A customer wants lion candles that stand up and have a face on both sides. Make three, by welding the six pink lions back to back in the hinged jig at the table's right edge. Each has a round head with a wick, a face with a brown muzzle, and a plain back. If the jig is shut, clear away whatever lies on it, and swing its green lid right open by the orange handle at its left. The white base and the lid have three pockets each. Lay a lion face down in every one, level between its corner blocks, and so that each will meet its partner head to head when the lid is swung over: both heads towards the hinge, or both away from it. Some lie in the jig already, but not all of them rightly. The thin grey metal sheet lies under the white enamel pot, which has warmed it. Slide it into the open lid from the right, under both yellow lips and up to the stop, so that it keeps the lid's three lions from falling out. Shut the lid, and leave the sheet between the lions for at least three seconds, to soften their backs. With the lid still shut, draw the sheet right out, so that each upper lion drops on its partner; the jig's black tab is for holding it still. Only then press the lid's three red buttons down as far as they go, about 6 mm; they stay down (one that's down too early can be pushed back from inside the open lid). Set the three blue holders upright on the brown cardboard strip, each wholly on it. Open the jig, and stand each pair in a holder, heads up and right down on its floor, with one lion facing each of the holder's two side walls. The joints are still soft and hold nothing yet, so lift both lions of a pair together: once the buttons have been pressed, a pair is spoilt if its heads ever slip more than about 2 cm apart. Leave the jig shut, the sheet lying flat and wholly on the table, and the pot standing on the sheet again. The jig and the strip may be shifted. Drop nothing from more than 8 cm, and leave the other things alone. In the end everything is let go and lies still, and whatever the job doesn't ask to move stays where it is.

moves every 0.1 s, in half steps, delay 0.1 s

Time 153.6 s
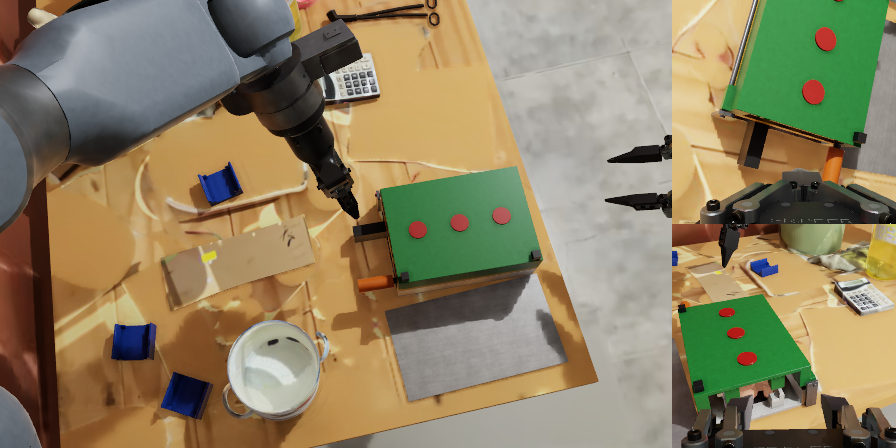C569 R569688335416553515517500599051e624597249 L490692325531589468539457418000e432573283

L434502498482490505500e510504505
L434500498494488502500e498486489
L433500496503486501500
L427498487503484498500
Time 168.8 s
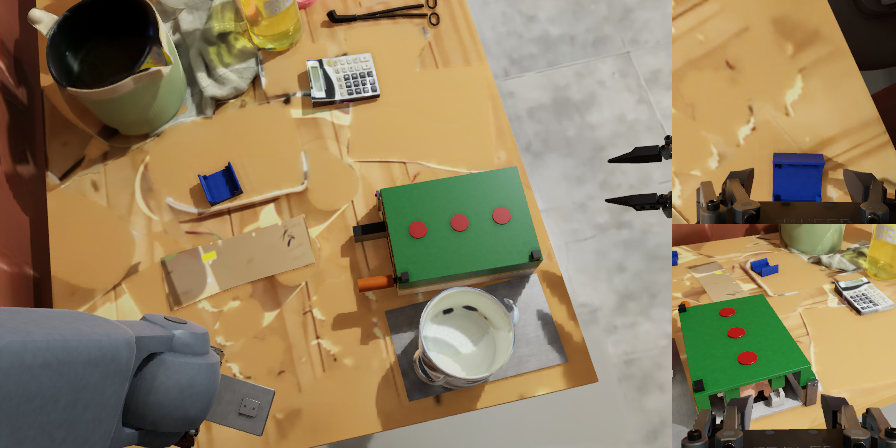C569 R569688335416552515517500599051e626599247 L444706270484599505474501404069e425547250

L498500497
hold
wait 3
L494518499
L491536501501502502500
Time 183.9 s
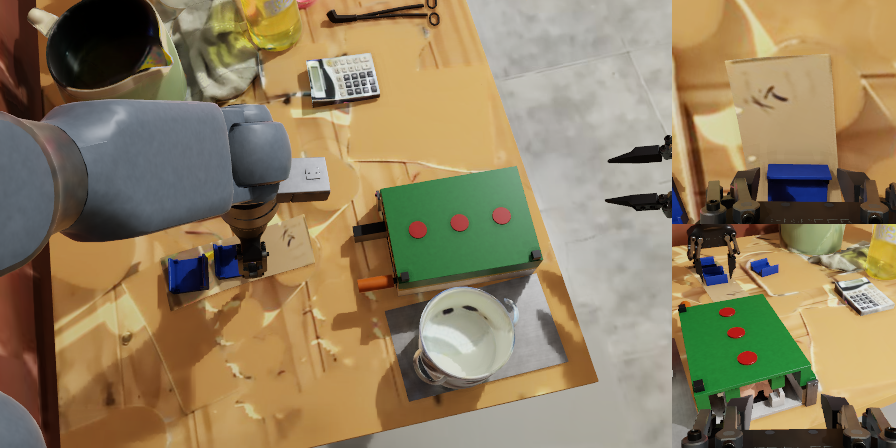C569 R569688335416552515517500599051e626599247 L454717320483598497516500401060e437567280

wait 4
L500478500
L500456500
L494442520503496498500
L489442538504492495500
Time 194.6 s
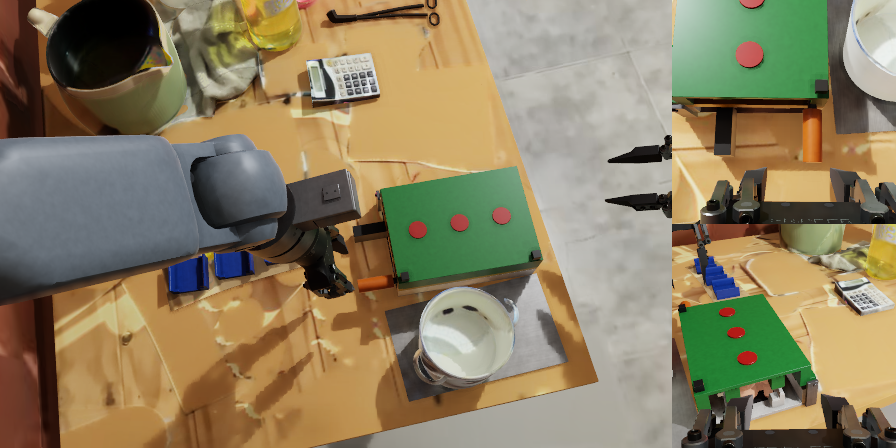C569 R569688335416552515517500599051e626599247 L491700309530595506517501401049e419562269

L512496490501500497500
L512494492499500496500
L512494490499500496500
L513494491501500494500
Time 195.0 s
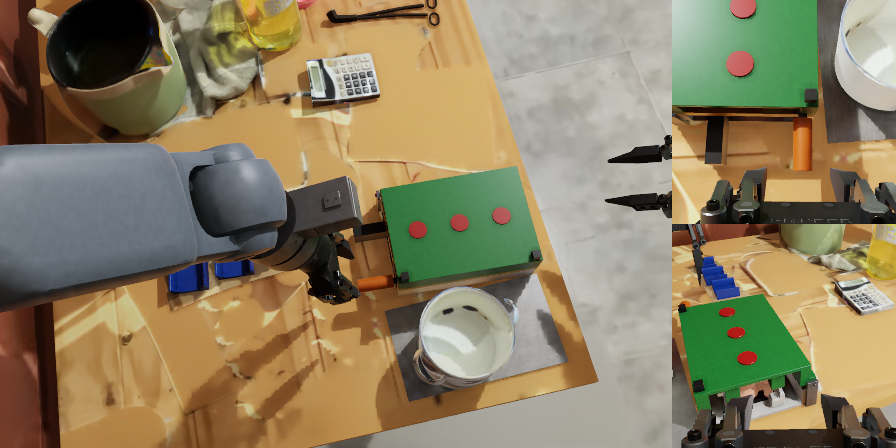C569 R569688335416552515517500599051e626599247 L493700308532595506517500401049e418562269

L510496493
L503498498
hold
hold
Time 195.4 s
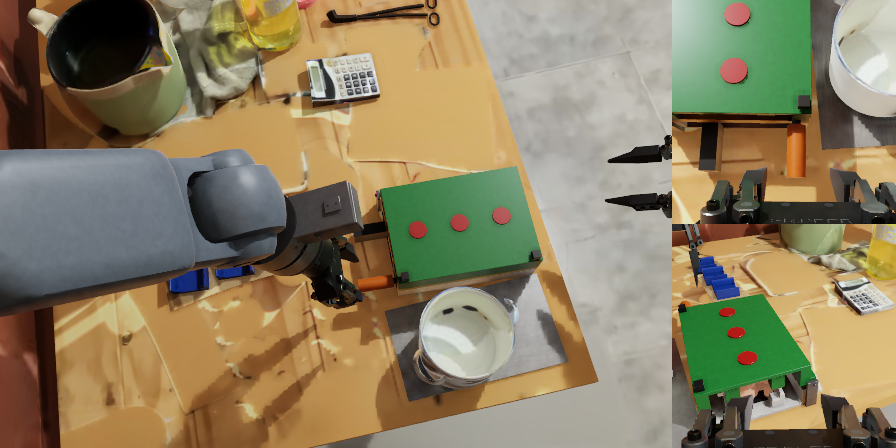C569 R569688335416552515517500599051e626599247 L494700307534594506517501401049e417562270

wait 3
L507510500
L513524501
L515540497
L516544502
L514538503e503534534
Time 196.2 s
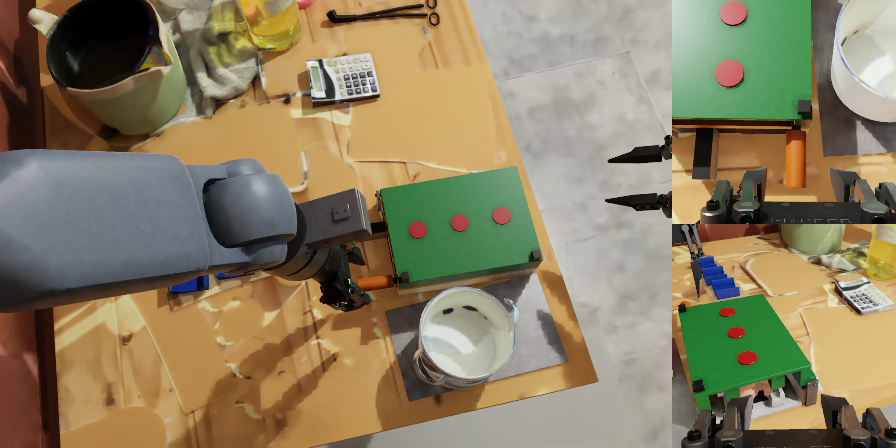C569 R569688335416552515517500599051e626599247 L497706307534594507517501401049e419566273

L511532502e495534529
L507518503
L501506502
L498500504501500502460
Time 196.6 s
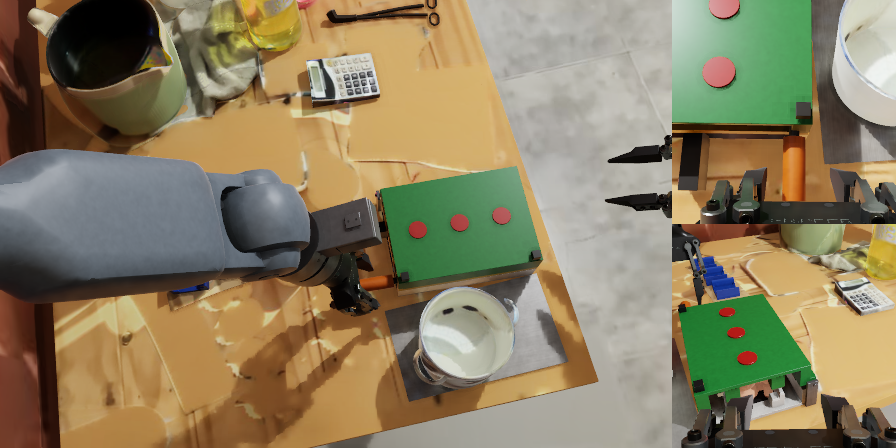C569 R569688335416552515517500599051e626599247 L499710307534594506517500401049e419570277

L497502502501502502460
L498502501500502500462
L500500500500500500481
L501500497500500500483
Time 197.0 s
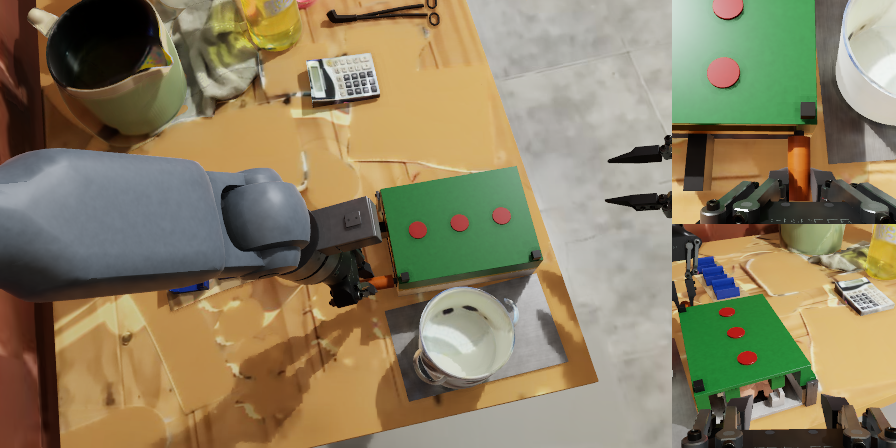C569 R569688335416552515517500599051e626599247 L499710308534594507517501401017e419570277

L499502498500500500483
L499502498498500501483
hold
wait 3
L499496498
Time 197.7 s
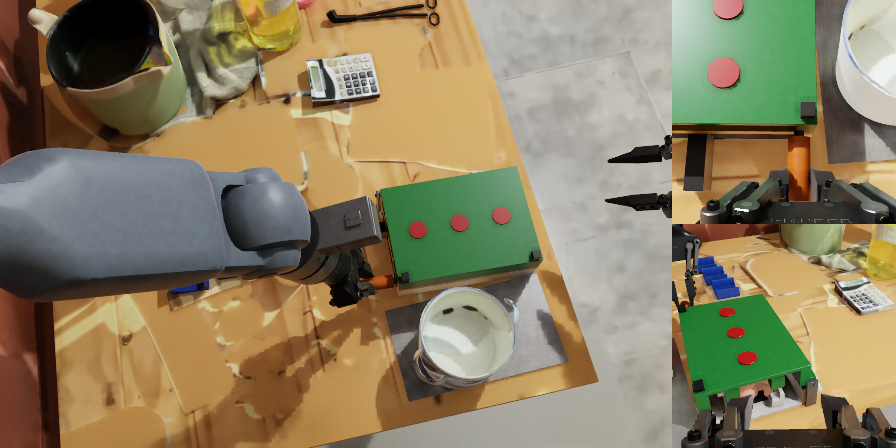C569 R569688335416552515517500599051e626599247 L499710308534594507517501401017e419570277

L500492500
L500486500
L500482500e485496491
L499480503e483496489
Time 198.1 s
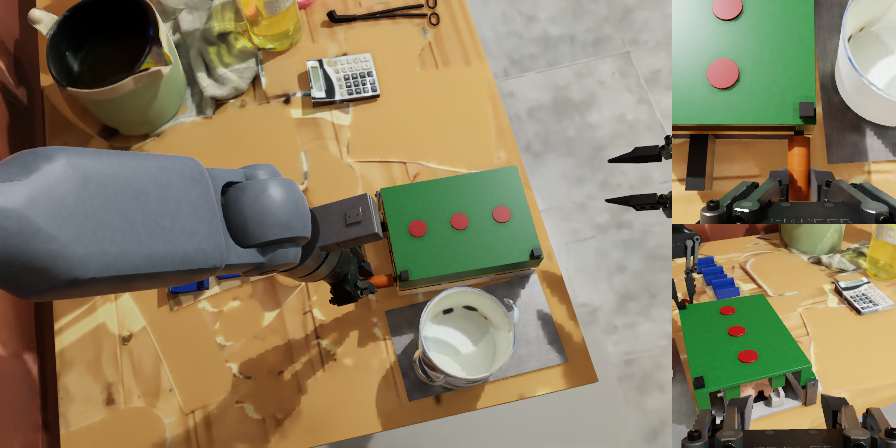C569 R569688335416552515517500599051e626599247 L498708308533594506517501401017e419569276

L499478503
L499474503
L499472506
L498466508
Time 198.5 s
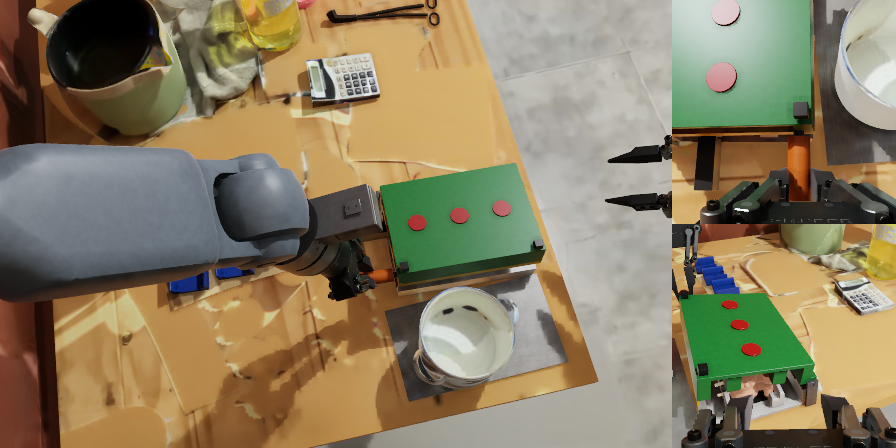C569 R569688335416552515517500599051e626599247 L498703309533594506517501401017e417567274

L498462511
L498456518
L495452522e509468470
L494444535e514466470
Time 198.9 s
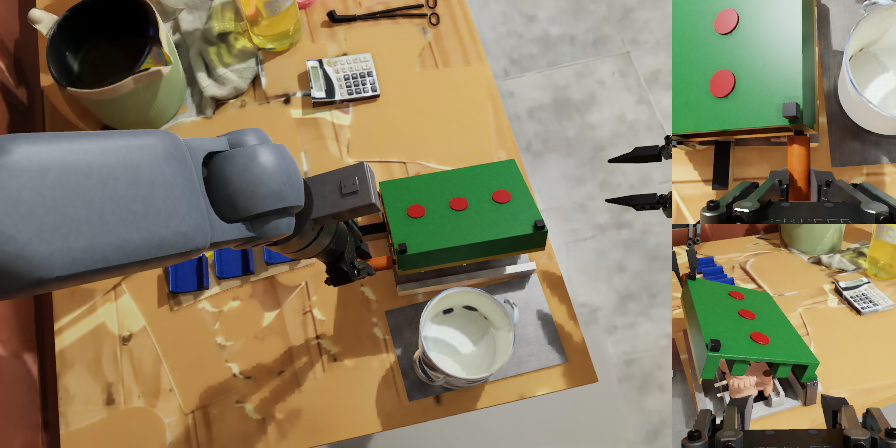C569 R569688335416552515517500599051e626599247 L498695312533594506517500401017e417563270

L492442543
L492442558
L490444569
L490454576
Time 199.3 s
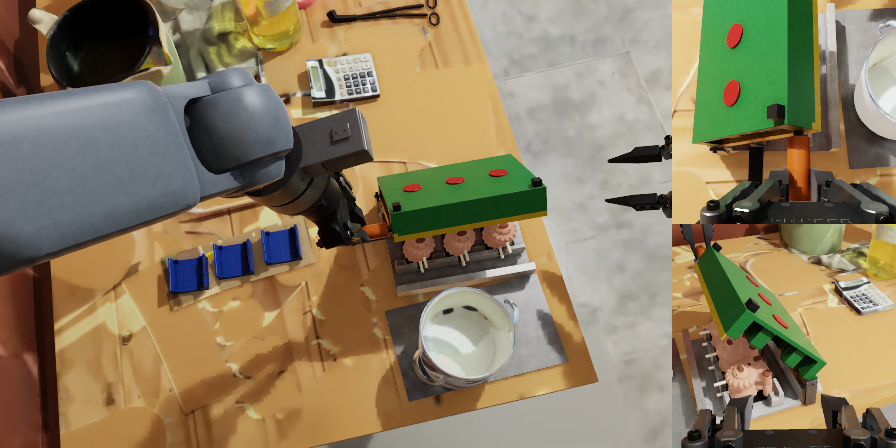C569 R569688335416552515517500599051e626599247 L496685321533594504516499401017e419560267

L489462579e523496506
L491474563e522498507
L490484569
L489490574
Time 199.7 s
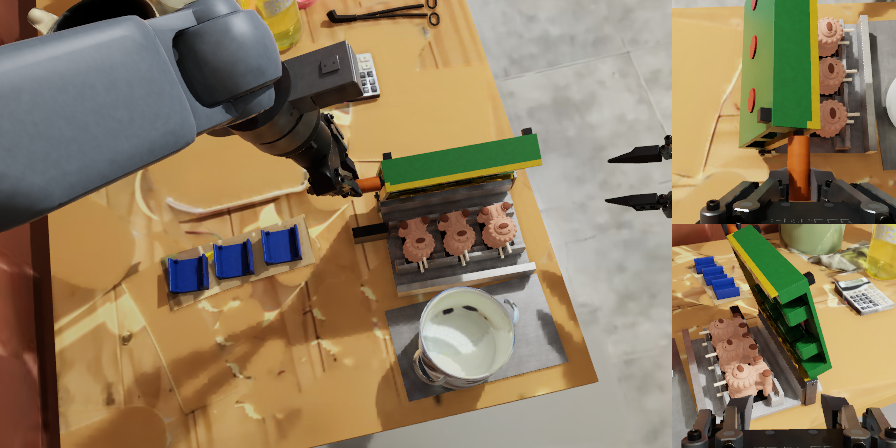C569 R569688335416552515517500599051e626599247 L494680332533594505517499401017e422560269

L491492568
L492502565
L491510570
L492510560
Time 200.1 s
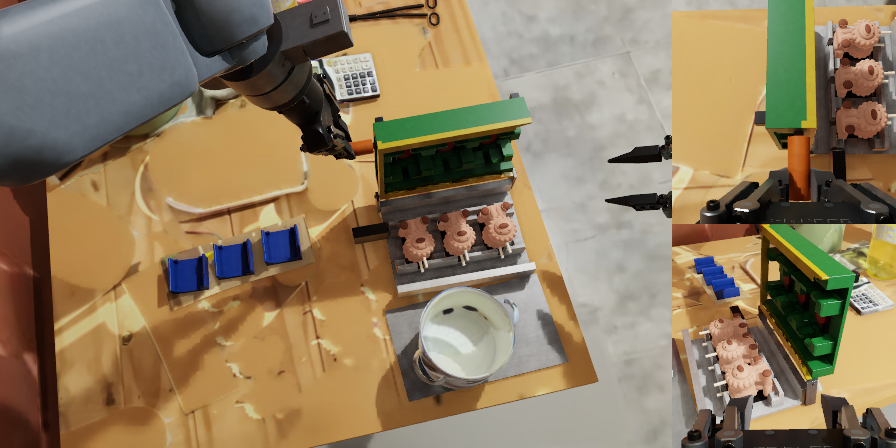C569 R569688335416552515517500599051e626599247 L492680346533594506517500401017e425565275

L494518557
L493528562e505546540
L494526554e497544535
L496532548
